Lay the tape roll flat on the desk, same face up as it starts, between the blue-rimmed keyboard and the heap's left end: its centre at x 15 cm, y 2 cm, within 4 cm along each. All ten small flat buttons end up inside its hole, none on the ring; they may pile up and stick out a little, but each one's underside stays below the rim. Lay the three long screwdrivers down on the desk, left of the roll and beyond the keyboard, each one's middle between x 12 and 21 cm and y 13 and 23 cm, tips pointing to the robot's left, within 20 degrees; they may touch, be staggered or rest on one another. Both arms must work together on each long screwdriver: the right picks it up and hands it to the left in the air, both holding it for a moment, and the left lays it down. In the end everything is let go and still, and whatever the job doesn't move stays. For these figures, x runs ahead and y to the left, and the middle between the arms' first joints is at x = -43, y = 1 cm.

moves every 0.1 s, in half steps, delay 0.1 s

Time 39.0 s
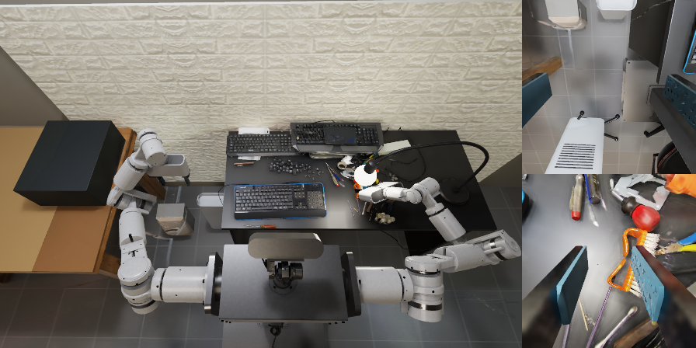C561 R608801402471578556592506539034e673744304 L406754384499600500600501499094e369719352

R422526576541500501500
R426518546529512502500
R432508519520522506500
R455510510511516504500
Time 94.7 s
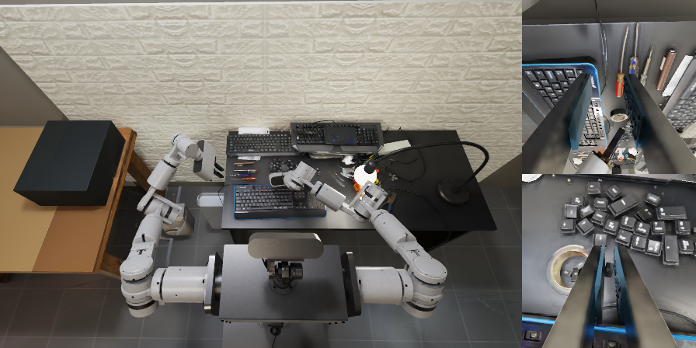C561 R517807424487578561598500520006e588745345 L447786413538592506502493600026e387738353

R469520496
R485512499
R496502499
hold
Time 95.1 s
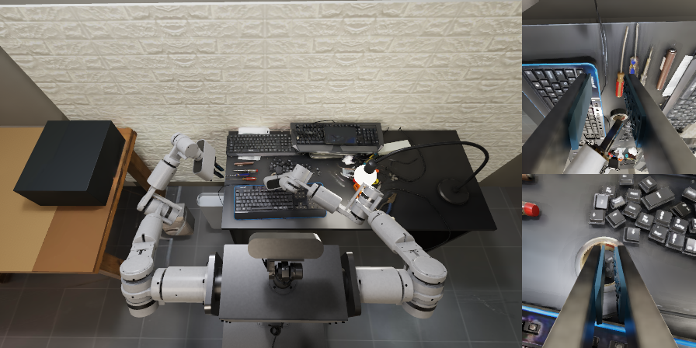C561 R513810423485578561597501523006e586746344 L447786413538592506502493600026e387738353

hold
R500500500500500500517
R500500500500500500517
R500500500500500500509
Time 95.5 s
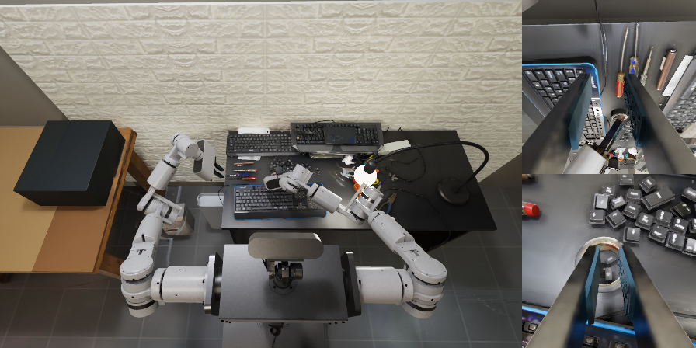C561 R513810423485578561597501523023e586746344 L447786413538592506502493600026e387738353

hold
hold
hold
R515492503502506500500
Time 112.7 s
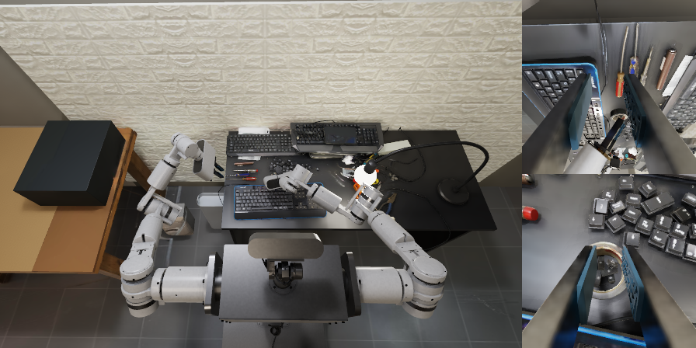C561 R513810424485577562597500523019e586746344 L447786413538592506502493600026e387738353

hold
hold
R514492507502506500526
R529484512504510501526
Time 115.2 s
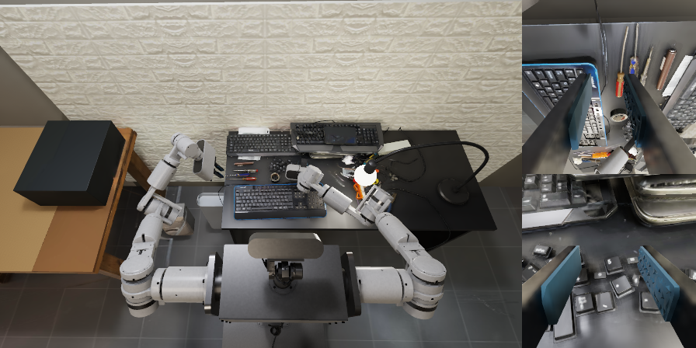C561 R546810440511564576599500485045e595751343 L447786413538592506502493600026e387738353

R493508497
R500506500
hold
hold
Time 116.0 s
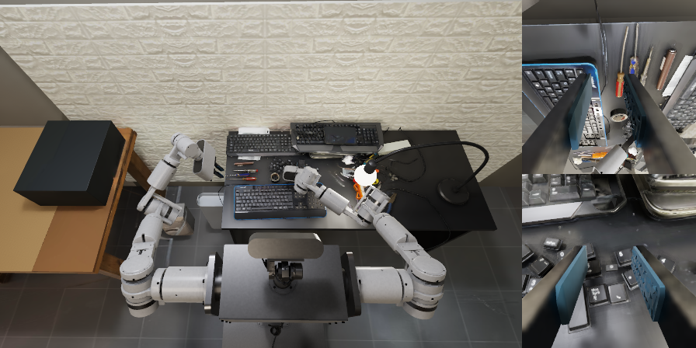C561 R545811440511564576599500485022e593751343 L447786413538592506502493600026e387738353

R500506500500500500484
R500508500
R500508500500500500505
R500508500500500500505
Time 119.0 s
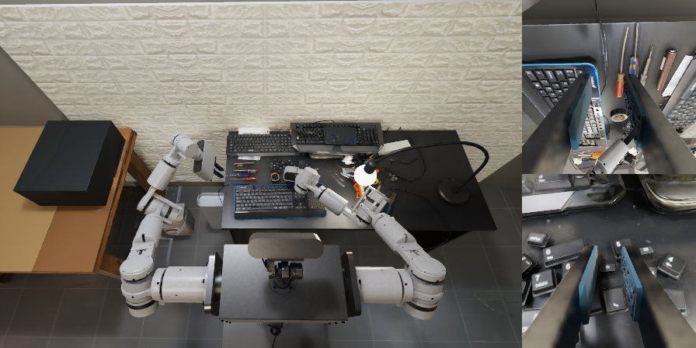C561 R546816441512564576599500485018e592751342 L447786413538592506502493600026e387738353

R500500498500500500490
hold
hold
hold
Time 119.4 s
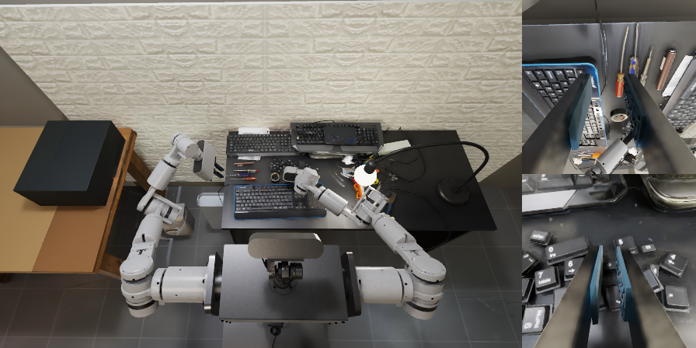C561 R546816441511564576599500485010e592751343 L447786413538592506502493600026e387738353

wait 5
R498480500
R496456499
R453460481494488499500
R412470464488476501500
R389478450484468501500
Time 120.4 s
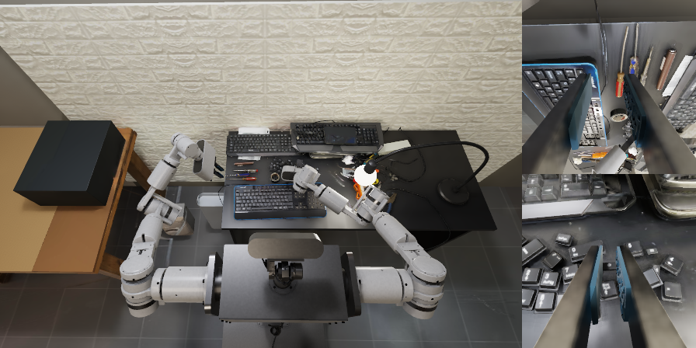C561 R536809437505568573600499494010e591749344 L447786413538592506502493600026e387738353

R386488445482462500500
R395498449484464501500
R407504457488470501500
R437512475494482499500
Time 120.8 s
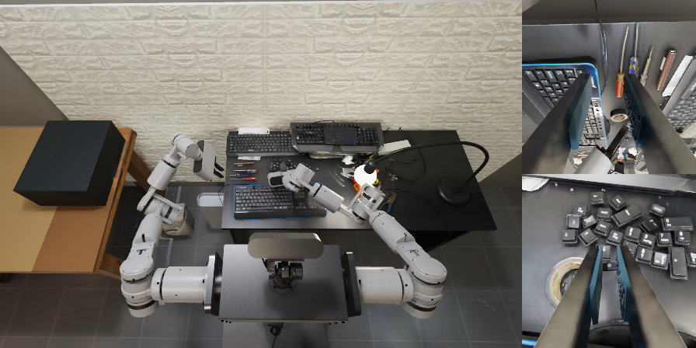C561 R515808426487576564598499520010e586746344 L447786413538592506502493600026e387738353

R461518492
R481512498
R492502500
hold
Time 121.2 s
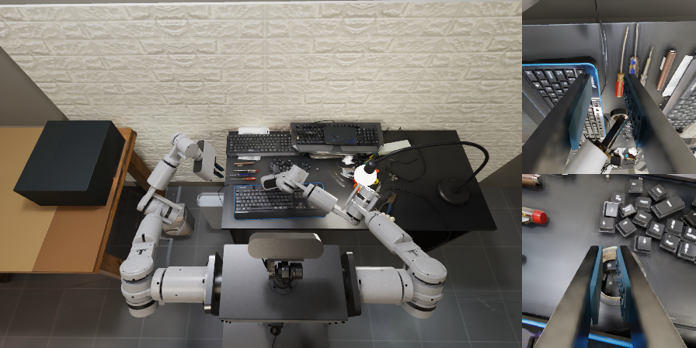C561 R509810425486576563597499523010e581745343 L447786413538592506502493600026e387738353

hold
hold
hold
R500500500498500500511
R502500500498500500511
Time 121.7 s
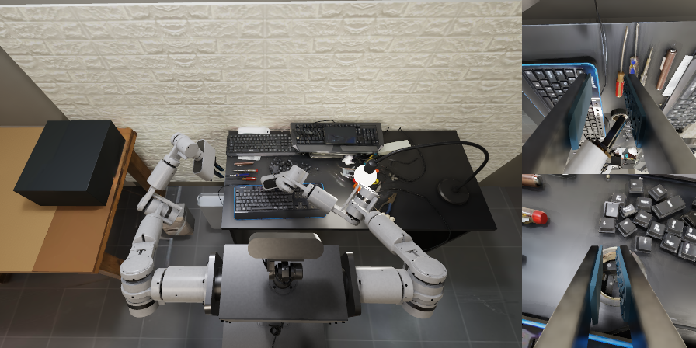C561 R509811425486577562597500523015e581745343 L447786413538592506502493600026e387738353

R500500500500500500505
hold
hold
hold
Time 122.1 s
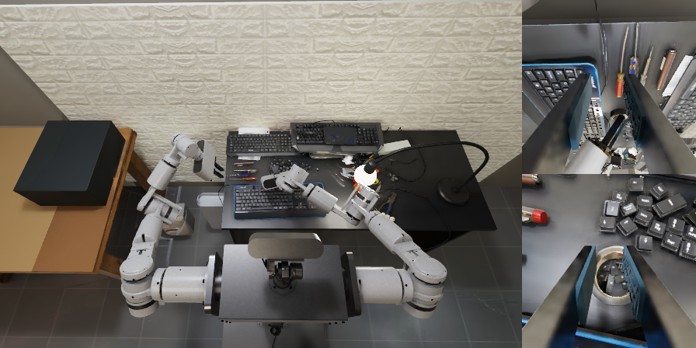C561 R509810425485577562597500523020e582745343 L447786413538592506502493600026e387738353

R516492507502506502526
R532484514506510501526
R565484527508516500516
R590484538510522500500
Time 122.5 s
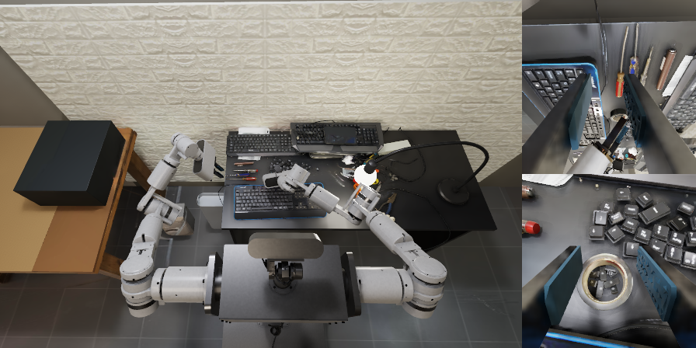C561 R515807428489574566599501516046e585746344 L447786413538592506502493600026e387738353

R608490544510524500500
R610492548510524500500
R610494548512526499500
R612494546512524499500
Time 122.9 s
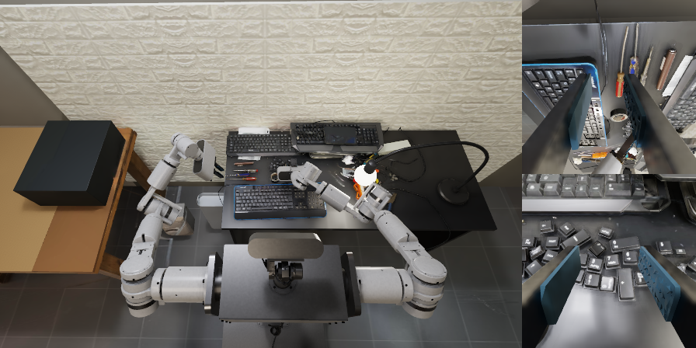C561 R539805438502568573600500497046e595748345 L447786413538592506502493600026e387738353

R594502539508520498500
R581512534508518498500
R541524518504508499500
R511532504
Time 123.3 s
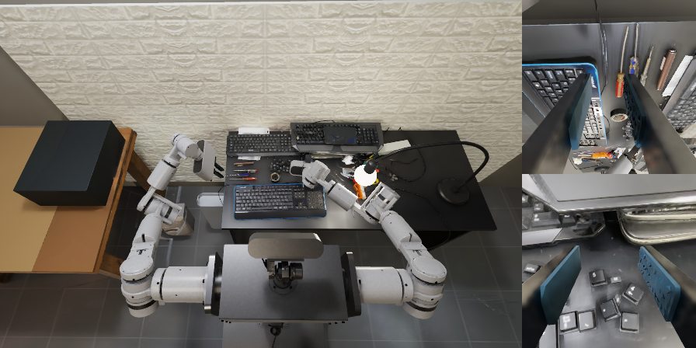C561 R555808445512564576599499485046e601749345 L447786413538592506502493600026e387738353

R502524500
R500514500
R500506500
hold
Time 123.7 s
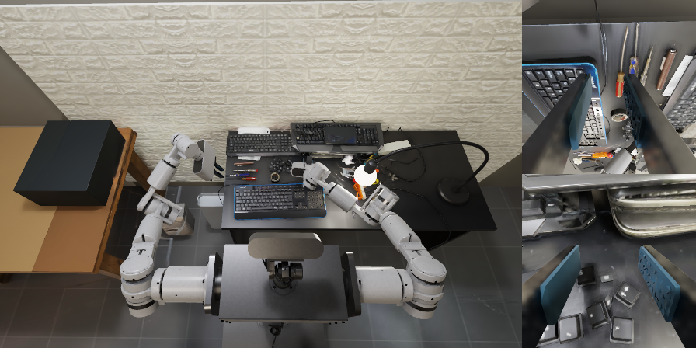C561 R555811445512564576599499485046e601750345 L447786413538592506502493600026e387738353

hold
hold
R498502500500502502460
R498506502500502500460
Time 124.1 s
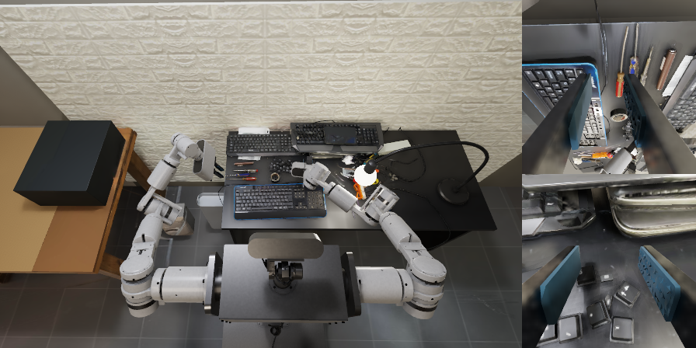C561 R555811445512564576599500485035e600750344 L447786413538592506502493600026e387738353

R498506500500500500470
R498506500500498500484
R500508500
R500508500
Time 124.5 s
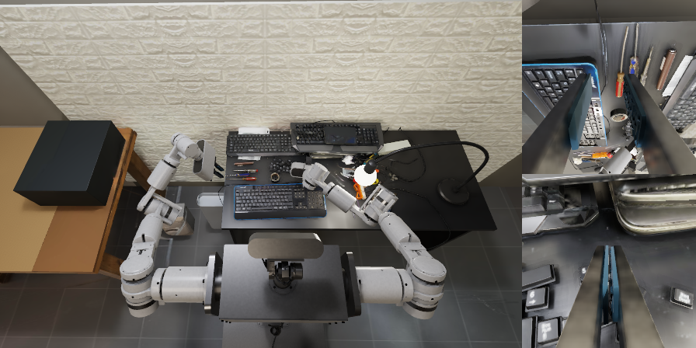C561 R554813445511564576599500485001e600751344 L447786413538592506502493600026e387738353

R500508500
R500508500
R500506500500500500509
R498502500500500500509
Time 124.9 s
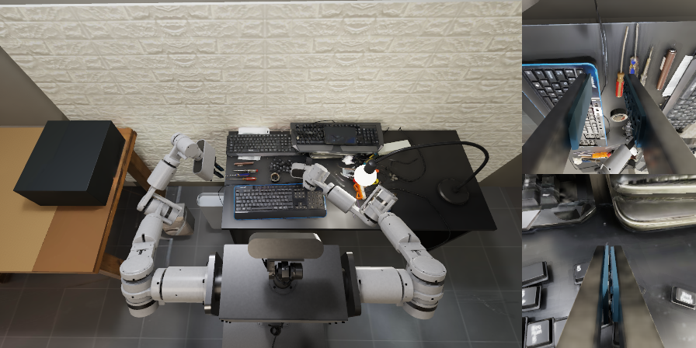C561 R555814445512564576599500485006e599751344 L447786413538592506502493600026e387738353

R498500500500500500512
R498500498500500500508
R496500493
R497500488
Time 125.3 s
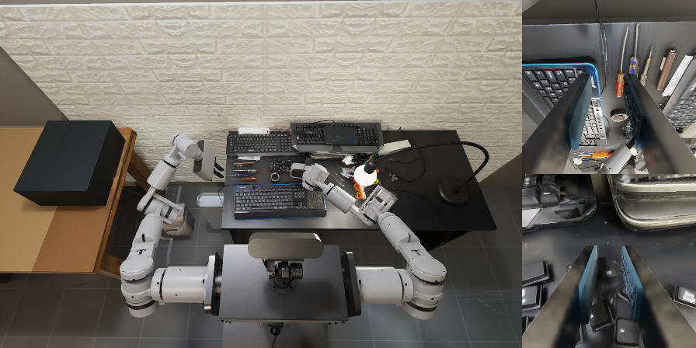C561 R554814445511564576599500485018e599751344 L447786413538592506502493600026e387738353

R497500486
R497500484
R499504494
R502508508
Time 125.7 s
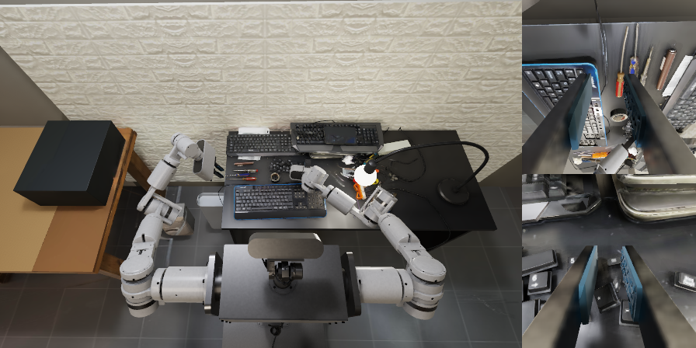C561 R554814442511564576599500485018e600752343 L447786413538592506502493600026e387738353

R502508510
R502508508
R501504504500500500490
R500500502500500500490
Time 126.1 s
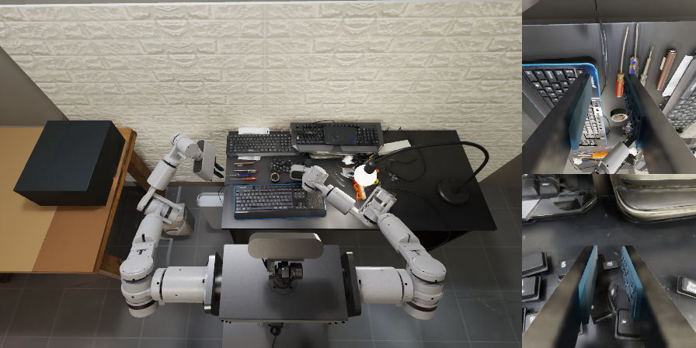C561 R554816444511564576599500485011e599752343 L447786413538592506502493600026e387738353

hold
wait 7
R498480498
R498462498
R462460484496492501500
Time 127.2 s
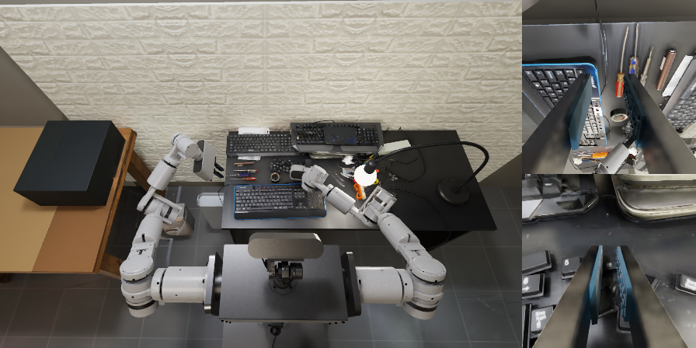C561 R553813443511565576599500485010e599751344 L447786413538592506502493600026e387738353

R427466464492482500500
R404476451488474501500
R397486446486472501500
R398492444488472501500
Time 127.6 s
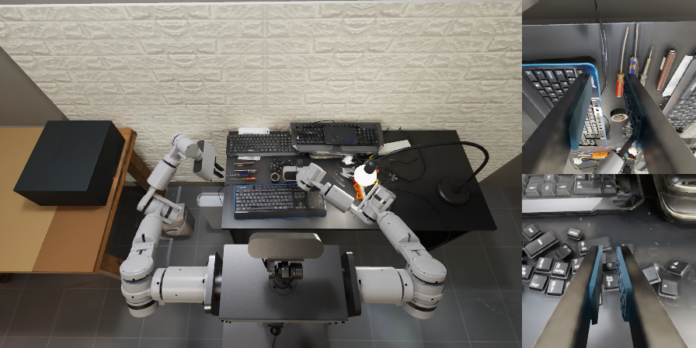C561 R536808434499571570600499502010e596749345 L447786413538592506502493600026e387738353

R395494441488470501500
R410504450490476500500
R422508461492480500500
R444514479496488501500
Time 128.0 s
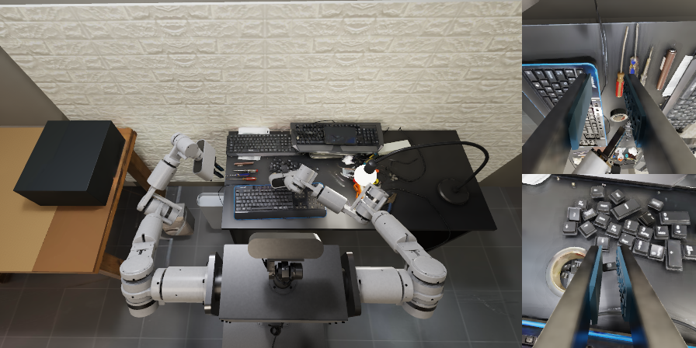C561 R516808423486576563598500521010e589747344 L447786413538592506502493600026e387738353

R466518495
R483510497
R496502499
hold
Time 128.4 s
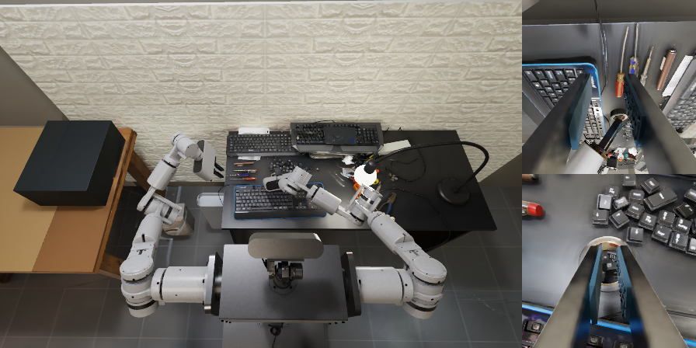C561 R512810423485576563597500523010e585747343 L447786413538592506502493600026e387738353

hold
R498498500500500500510
R498498500500500500510
R500500500500500500505
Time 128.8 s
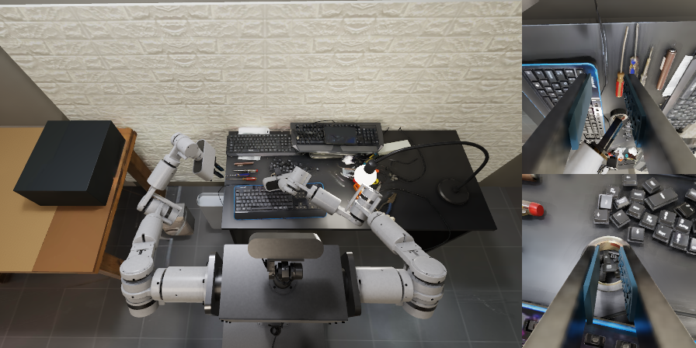C561 R512810422485576563597500523020e585747343 L447786413538592506502493600026e387738353

hold
hold
hold
R514492509496506499526
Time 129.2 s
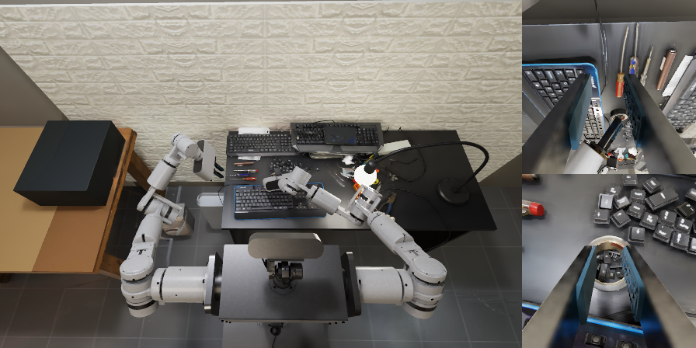C561 R512810422485576563597500523020e585746344 L447786413538592506502493600026e387738353

R528484516491512498526
R556480531487520499516
R580484538485526499500
R595488543487530499500
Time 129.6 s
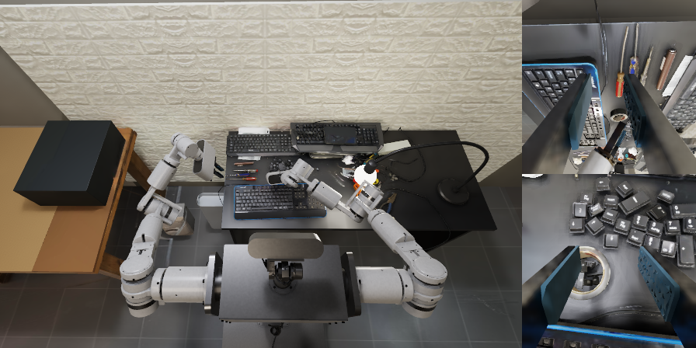C561 R522807428494582557600501509046e585742347 L447786413538592506502493600026e387738353

R606490545488530501500
R608494544488530501500
R603496543490528500500
R588502536492524500500
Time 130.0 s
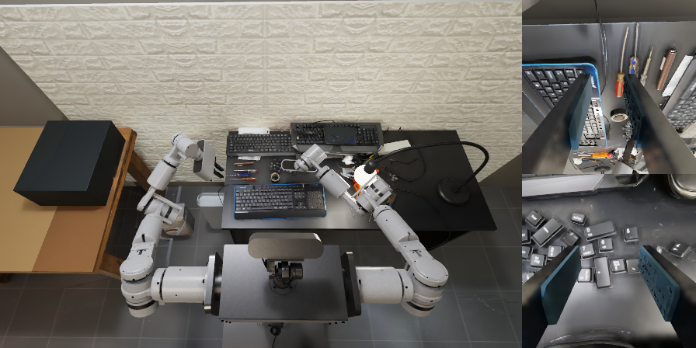C561 R545806437506587550599500487046e589736350 L447786413538592506502493600026e387738353

R574512529492520502500
R538522516496510501500
R511528506
R500522500
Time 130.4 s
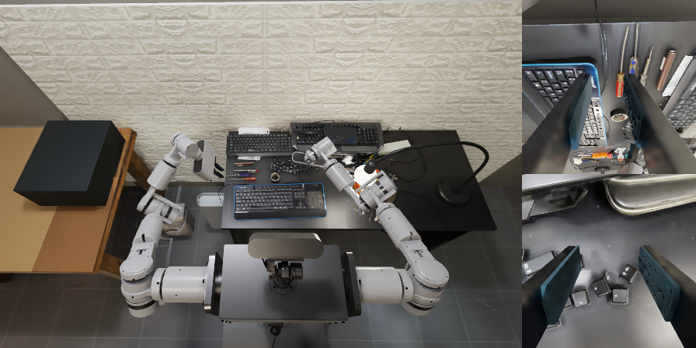C561 R555810441510588546598500478046e590733352 L447786413538592506502493600026e387738353

R500514500
R500506500
hold
hold
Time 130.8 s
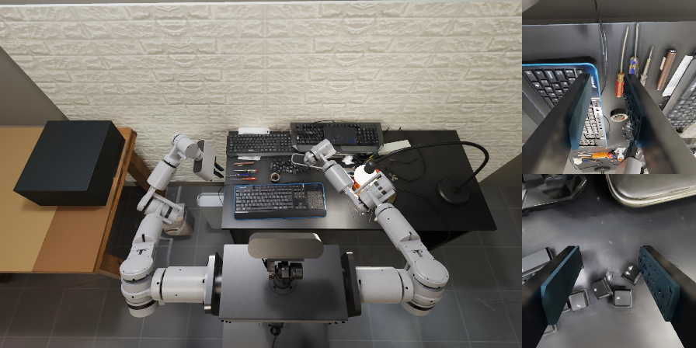C561 R555812441510588546598500478046e588733352 L447786413538592506502493600026e387738353

hold
R500504502502512500461
R500506502504524499461
R496508501502514500472
R497508503500502500485
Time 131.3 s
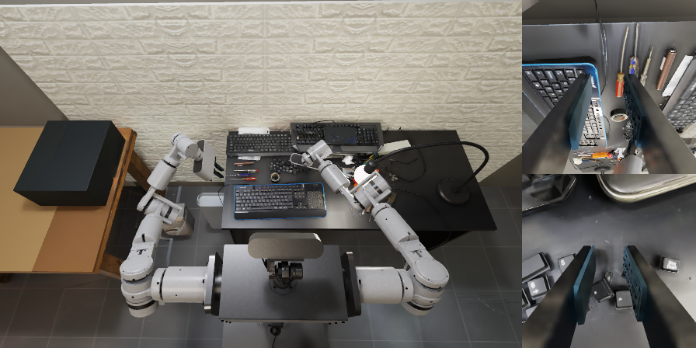C561 R554814441515588546595500468008e584732351 L447786413538592506502493600026e387738353

R498514500
R498516500
R500512500500500500509
R502504498500500500509
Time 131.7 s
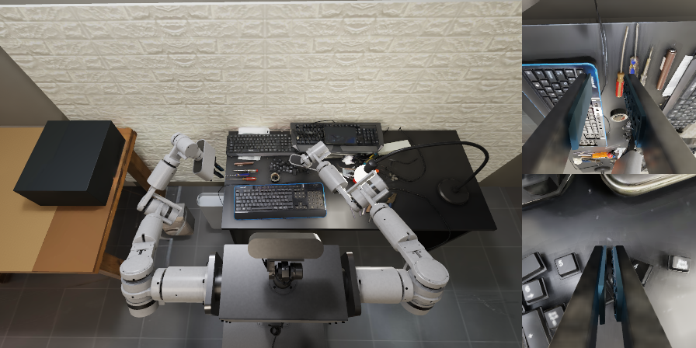C561 R555816441516588546595500468009e582731351 L447786413538592506502493600026e387738353

R501502494
R496502491
R497502488
R496500489
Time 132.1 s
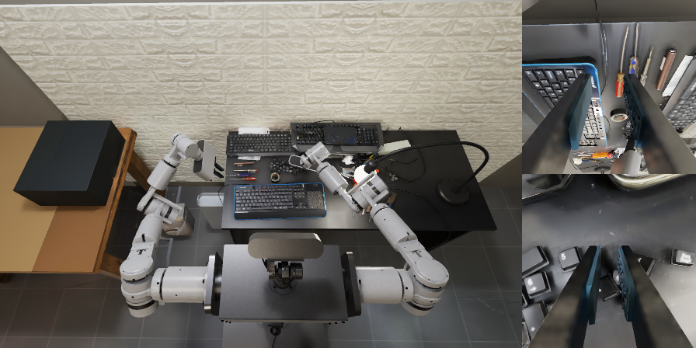C561 R554816440515588546595500469013e583733350 L447786413538592506502493600026e387738353

R498502492
hold
R500502500500500500493
R500500500500500500493
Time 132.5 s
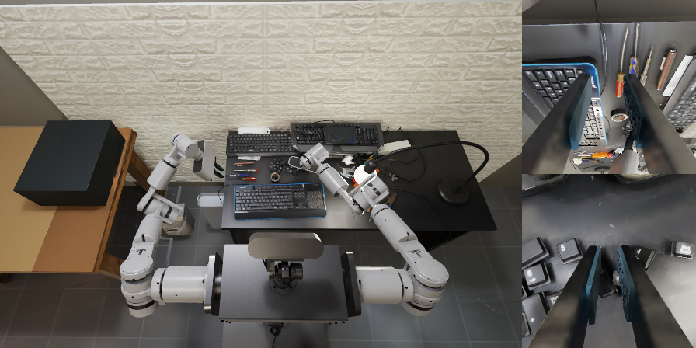C561 R554816439515588546595500468006e584734350 L447786413538592506502493600026e387738353

hold
hold
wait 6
R500488500
R500476500
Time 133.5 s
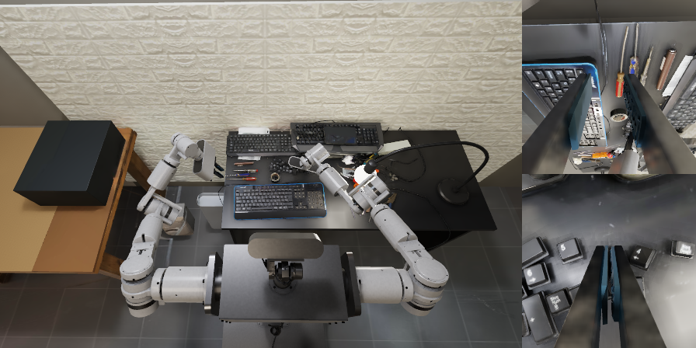C561 R553816438515588546595500469002e584734350 L447786413538592506502493600026e387738353

R500474498500502500540
R496474493500502500540
R499490496500500500534
R502506500500500500520
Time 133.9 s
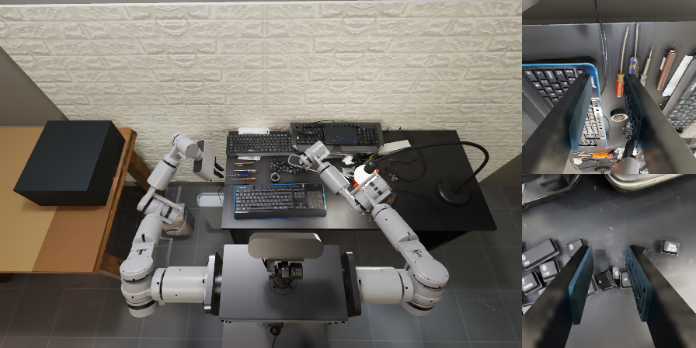C561 R553811438515588546595500468039e586734351 L447786413538592506502493600026e387738353

R500506500500500500507
hold
hold
hold
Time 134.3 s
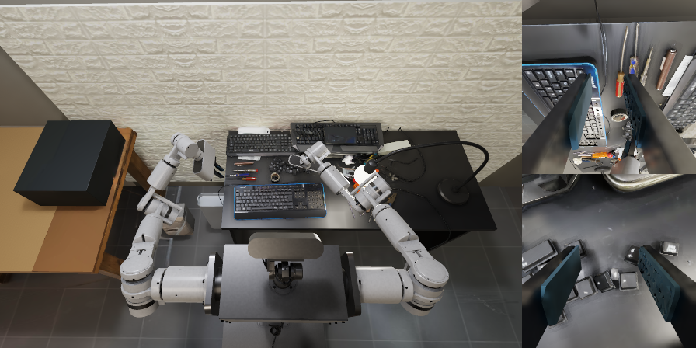C561 R553812438515588546595500468046e587735350 L447786413538592506502493600026e387738353

R499500494508498498460
R498500490516496497460
R494502483523492493470
R495504475530490489484
